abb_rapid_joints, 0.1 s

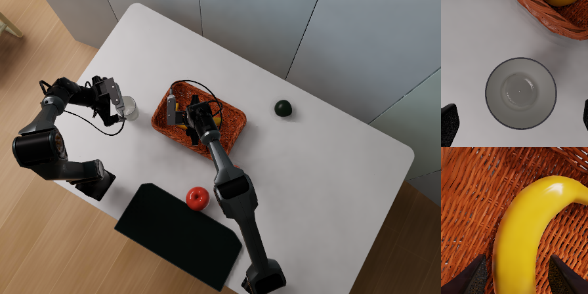R joints 54 147 -123 4 61 -69, 318 141 44, 2 20 -98, 86 50 12, 52. L joints 41 80 -35 -35 46 103, 233 366 127, 33 -30 -90, -66 -75 1, 99. Camera 34 -137 1391, 19 11 -98, 50 -86 0
T_ROB_R: MoveAbsJ [54.1,146.9,-122.8,4.5,60.9,-69.2], vmax, fine, tool0;
T_ROB_R: g_MoveTo 51.8;
T_ROB_L: MoveAbsJ [40.6,80.1,-35.2,-35.2,46.5,102.9], vmax, fine, tool0;
T_ROB_L: g_MoveTo 99.4;

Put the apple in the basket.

T_ROB_R: MoveAbsJ [54.3,141.8,-122.0,4.2,63.8,-68.2], vmax, fine, tool0;
T_ROB_R: g_MoveTo 52.8;
T_ROB_L: g_MoveTo 99.6;
